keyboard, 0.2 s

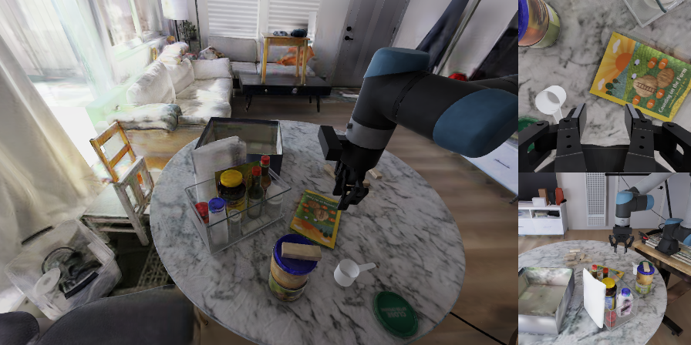R 212 344 350, 0 100 0, 6 0 100, 40. Camera 516, 4 63 78, 100 -6 0

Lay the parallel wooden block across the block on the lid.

> d33 f14 w37 x1
